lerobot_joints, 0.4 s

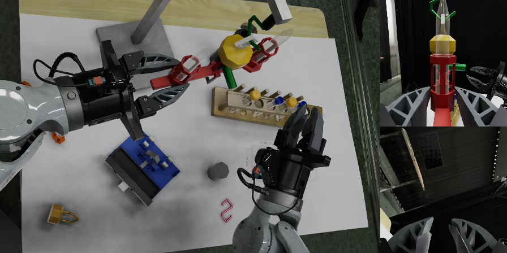R joints -128 -76 84 -105 -53 19 -47, 338 -323 245, 91 -38 19, -28 -19 94, 26. L joints 73 -47 -43 -99 -41 -10 -35, 380 -47 300, 26 -96 0, -96 -26 0, 29. Camera 149 203 924, 22 -38 -90, -10 -93 37
{"right_j1.pos": -128.0, "right_j2.pos": -76.0, "right_j3.pos": 83.9, "right_j4.pos": -105.0, "right_j5.pos": -52.7, "right_j6.pos": 18.5, "right_j7.pos": -47.0, "right_grip.pos": 33, "left_j1.pos": 73.0, "left_j2.pos": -47.0, "left_j3.pos": -42.7, "left_j4.pos": -98.8, "left_j5.pos": -40.7, "left_j6.pos": -10.4, "left_j7.pos": -34.5, "left_grip.pos": 37}

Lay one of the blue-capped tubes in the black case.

{"right_j1.pos": -122.0, "right_j2.pos": -84.2, "right_j3.pos": 84.7, "right_j4.pos": -98.0, "right_j5.pos": -29.7, "right_j6.pos": 2.4, "right_j7.pos": -45.5, "right_grip.pos": 34, "left_j1.pos": 73.0, "left_j2.pos": -47.0, "left_j3.pos": -42.7, "left_j4.pos": -98.8, "left_j5.pos": -40.7, "left_j6.pos": -10.4, "left_j7.pos": -34.5, "left_grip.pos": 1}
